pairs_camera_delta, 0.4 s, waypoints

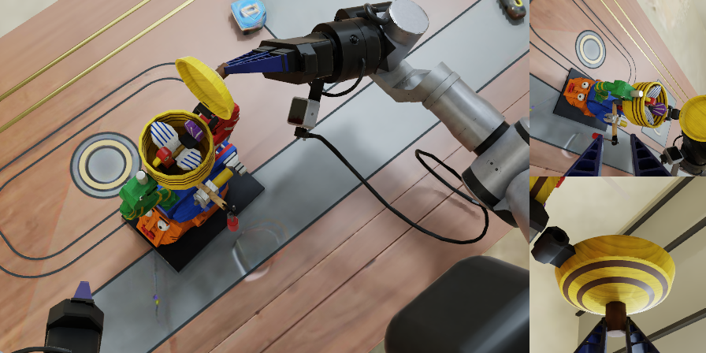R -49 -143 987, -85 28 -45, 51 22 -83, 16. L -210 137 840, -17 -49 85, 22 -86 -46, 24. Camera 1201, 0 -34 -94

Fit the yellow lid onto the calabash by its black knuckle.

R: position x=+0 y=+2 z=+8 rotation rx=-0.1 ry=-0.1 rz=+0.0 grip=-16 | L: position x=+0 y=+0 z=+0 grip=-1
